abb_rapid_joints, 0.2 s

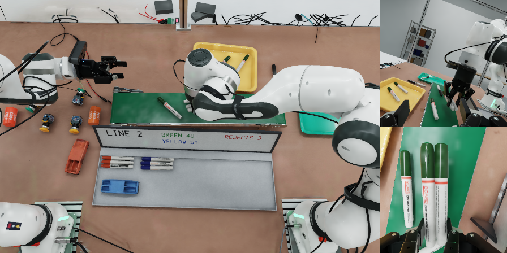R joints 20 31 31 -102 -20 128 137, 444 -43 138, 1 0 -100, -98 -22 0, 34. L joints -5 26 3 -119 -92 90 125, 547 228 257, -1 -100 0, -94 1 35, 76. Camera 7 3 1092, 34 -3 -94, -1 -100 3
T_ROB_R: MoveAbsJ [19.6,30.5,30.8,-101.9,-20.1,128.0,137.1], vmax, fine, tool0;
T_ROB_R: g_MoveTo 33.6;
T_ROB_L: MoveAbsJ [-5.1,25.7,3.0,-119.2,-92.4,90.1,125.3], vmax, fine, tool0;
T_ROB_L: g_MoveTo 75.7;

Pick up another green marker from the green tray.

T_ROB_R: MoveAbsJ [19.4,31.2,30.9,-100.8,-20.1,127.4,136.8], vmax, fine, tool0;
T_ROB_R: g_MoveTo 0.1;
T_ROB_L: g_MoveTo 76.1;
